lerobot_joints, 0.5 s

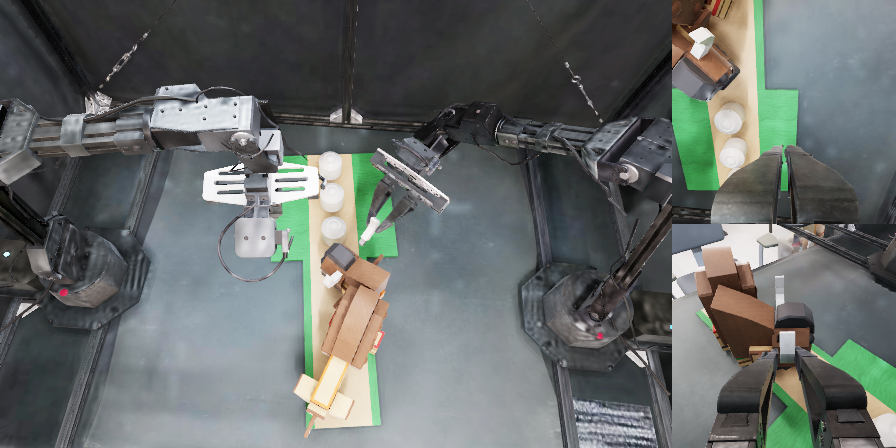R joints -41 13 21 70 82 -124, 87 -67 166, -74 56 -36, 61 80 0, 12. L joints 7 3 -8 1 95 87, 47 99 253, 1 0 -100, -14 99 0, 0. Camera -260 -17 867, 44 2 -90, 8 -100 1
{"right_j1.pos": -40.9, "right_j2.pos": 13.3, "right_j3.pos": 21.0, "right_j4.pos": 70.0, "right_j5.pos": 81.5, "right_j6.pos": -124.1, "right_grip.pos": 18, "left_j1.pos": 6.8, "left_j2.pos": 3.1, "left_j3.pos": -8.4, "left_j4.pos": 1.2, "left_j5.pos": 95.0, "left_j6.pos": 87.4, "left_grip.pos": 0}

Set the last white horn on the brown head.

{"right_j1.pos": -39.0, "right_j2.pos": 13.8, "right_j3.pos": 22.6, "right_j4.pos": 71.2, "right_j5.pos": 79.5, "right_j6.pos": -125.5, "right_grip.pos": 0, "left_j1.pos": 6.8, "left_j2.pos": 3.1, "left_j3.pos": -8.4, "left_j4.pos": 1.2, "left_j5.pos": 95.0, "left_j6.pos": 87.4, "left_grip.pos": 0}
